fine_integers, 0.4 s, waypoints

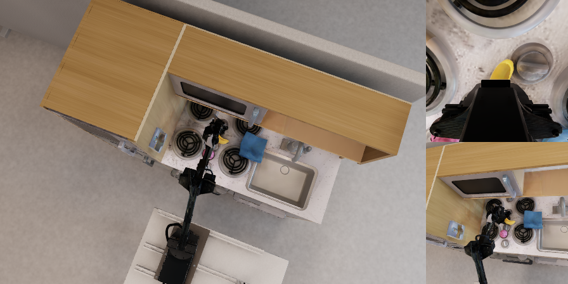R 427 28 88, -1 0 -100, 71 -71 -1, 25. Camera 171 -56 1433, 16 6 -98, 33 -94 -1
42737,2804,8753,-28986,-11981,220,2453

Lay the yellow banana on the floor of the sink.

42970,2970,8753,-29007,-11958,-55,0
